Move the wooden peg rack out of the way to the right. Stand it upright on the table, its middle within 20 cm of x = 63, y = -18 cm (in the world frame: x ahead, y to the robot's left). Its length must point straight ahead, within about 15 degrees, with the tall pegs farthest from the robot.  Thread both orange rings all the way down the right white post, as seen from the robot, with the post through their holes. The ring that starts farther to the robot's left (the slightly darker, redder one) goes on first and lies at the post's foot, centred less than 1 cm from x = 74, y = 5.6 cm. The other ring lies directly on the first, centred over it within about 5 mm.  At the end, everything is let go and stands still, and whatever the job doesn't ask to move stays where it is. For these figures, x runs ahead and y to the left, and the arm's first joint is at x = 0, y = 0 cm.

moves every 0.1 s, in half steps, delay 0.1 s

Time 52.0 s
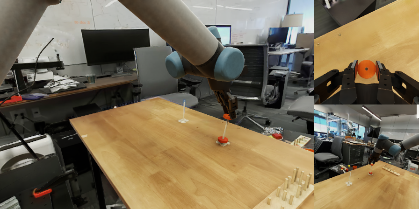C519 R565567409535594506513502401034

R498506499
R496508499
R498508499
R498510499
R497508497
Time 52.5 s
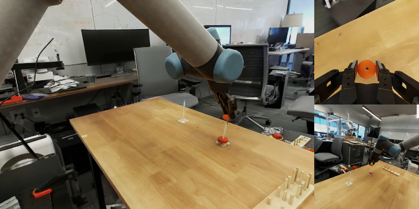C519 R565568409535594506513502401034

R495510497
R495512497
R493514498
R493516496497500503490
R493516496
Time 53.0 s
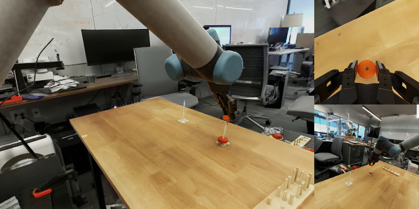C519 R565569409535593506513501401034

R493520498
R491522498
R491526498
R494526499
R494530499
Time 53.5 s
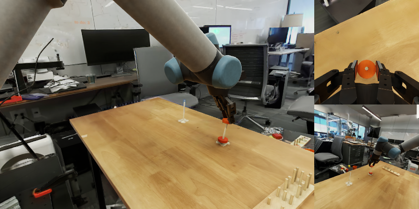C519 R565573409535594505513501401034

R494528499
R493526498
R493524498
R493524498
R494524499
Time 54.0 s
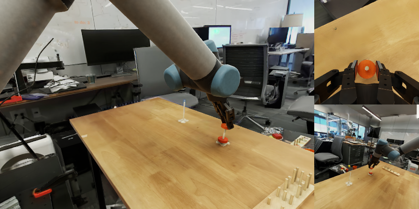C519 R564577409535594505513501401034

R496518499
R496516499
R495514497
R495516497
R495516497
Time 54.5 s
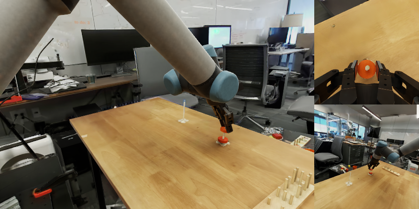C519 R563581409534594505513501401034

R496516499
R496514499
R496512499
R497512497
R495512497
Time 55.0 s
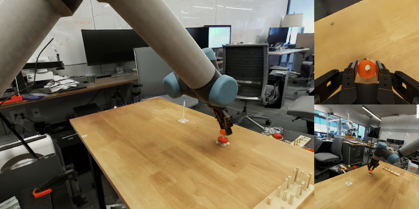C519 R563583409534594505513501401034

R496512499
R498510499
R498510499
R498506499
R498506499
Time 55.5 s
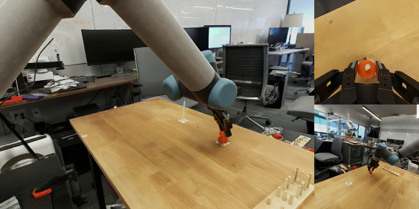C519 R563585409534594505513501401034

R498506499
R498508499
R497508497
R497508497
R497508497
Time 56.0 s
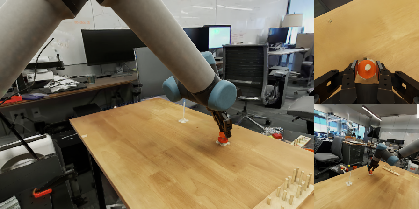C519 R563586409534594505513501401034

R498508499
R498508499
R498508499
R498506499
R498504499
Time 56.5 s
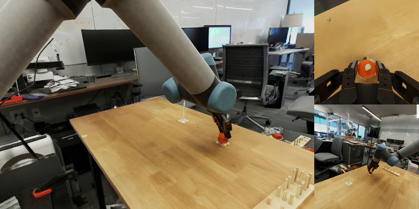C519 R563587409534594505513501401034

R498502499
R497502497
hold
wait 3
R500500500502500500531
R500500498502500500531
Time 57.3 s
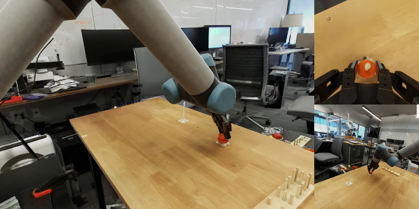C519 R562587409534594505513501401034

R500500498500500500531
R500498498500500500522
R502496501500500498509
R502496501
R492488500
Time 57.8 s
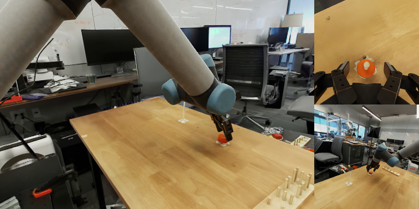C519 R562588409535594505513501401065

R479482499
R462466497
R453458495
R443448493
R439446494
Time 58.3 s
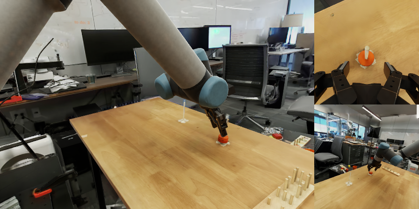C519 R555582408535594505513501401065

R443448493
R449454494
R460464495
R465470498
R479482499
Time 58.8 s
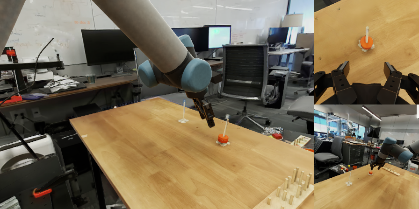C519 R544571406535594505513501401065

R490492500
hold
hold
hold
hold
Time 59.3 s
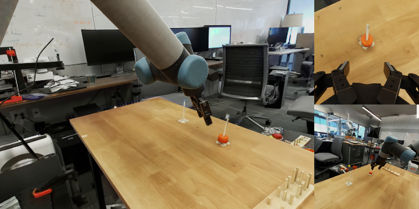C519 R542570406535594505513501401065

hold
hold
hold
hold
hold
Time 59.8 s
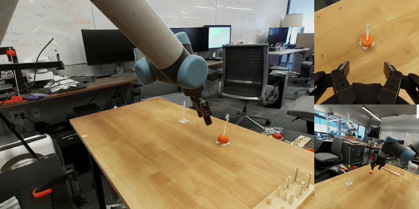C519 R542570406535594505513501401065

hold
hold
hold
hold
hold
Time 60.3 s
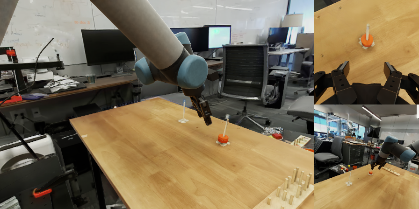C519 R542570406535594505513501401065

done
